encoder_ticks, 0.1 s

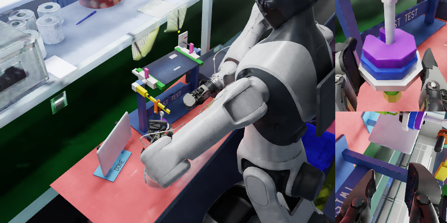R joints 12 -63 -48 -113 -112 21 16, 318 96 202, 20 92 -33, -7 35 94, 35. L joints 43 -12 13 -100 41 0 59, 329 247 181, 67 -74 0, -74 -67 -4, 68. Camera -311 890 1140, 49 -52 -69, -73 -69 0
2185,1332,1505,758,776,2285,2226,35,2533,1909,2200,912,2512,2048,2723,68

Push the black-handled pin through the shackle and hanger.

2161,1318,1521,782,775,2314,2225,34,2533,1909,2200,912,2512,2048,2723,52
